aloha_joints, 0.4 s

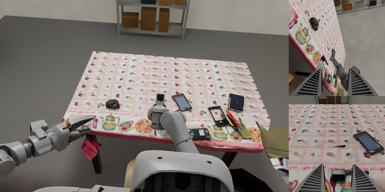R joints -28 9 -25 -84 35 -54 -49, 682 7 103, 72 -1 -70, -1 -100 1, 66. L joints 83 30 -42 -112 -144 60 33, 435 294 262, 74 -58 -33, 23 -24 94, 61. Camera -114 45 988, 71 4 -70, 9 -100 4
[1.446, 0.520, -0.742, -1.952, -2.511, 1.050, 0.579, 0.50, -0.484, 0.150, -0.437, -1.473, 0.618, -0.942, -0.854, 0.55]

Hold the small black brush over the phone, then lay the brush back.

[1.446, 0.520, -0.742, -1.952, -2.511, 1.050, 0.579, 0.52, -0.490, 0.153, -0.429, -1.478, 0.626, -0.955, -0.861, 0.56]
